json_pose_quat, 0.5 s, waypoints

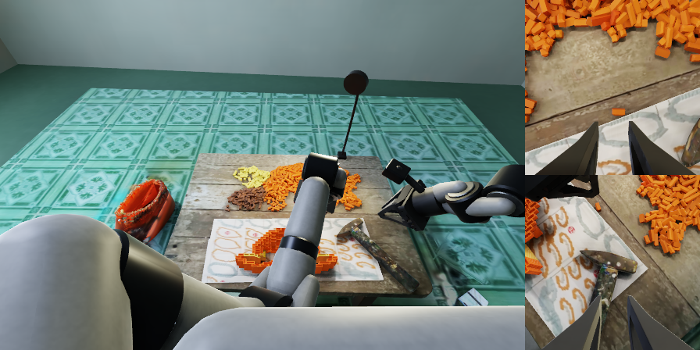R 436 -228 135, 38 45 -81, 76 -65 0, 20. L 514 -83 61, 36 -15 -92, -35 -94 1, 24. Base. Camera 66 58 641, 70 1 -71, 0 -100 -1
{"right": {"position": [0.436, -0.228, 0.135], "rotation": [0.130, -0.864, -0.399, -0.279], "gripper": 0.020}, "left": {"position": [0.514, -0.083, 0.061], "rotation": [0.042, 0.965, -0.172, 0.194], "gripper": 0.024}, "base": [0.000, 0.000, 0.000]}

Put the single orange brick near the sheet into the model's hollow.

{"right": {"gripper": 0.021}, "left": {"position": [0.515, -0.092, 0.059], "rotation": [0.038, 0.967, -0.162, 0.190], "gripper": 0.025}}
